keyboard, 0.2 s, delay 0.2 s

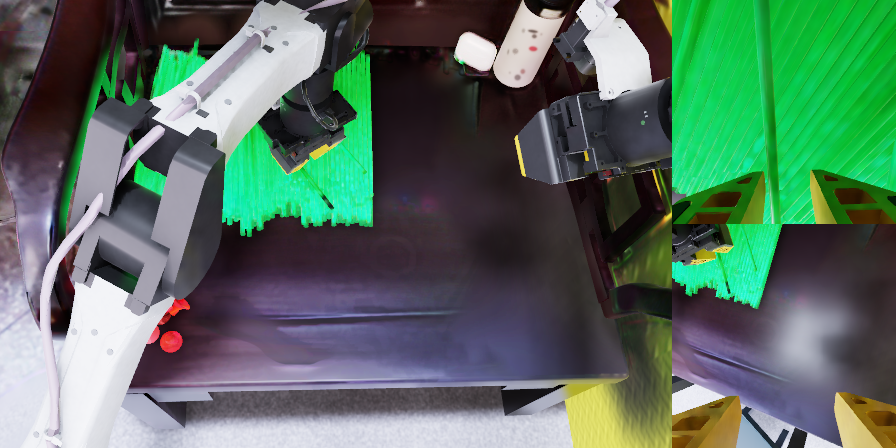R 223 479 301, -36 89 29, 91 26 33, 48. L -2 686 413, -1 100 -1, 81 2 59, 21. Camera 726, 5 91 42, 100 -6 0

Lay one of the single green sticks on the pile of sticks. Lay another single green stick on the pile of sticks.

L> a15 r48 s36 i6 e5 j3 z7
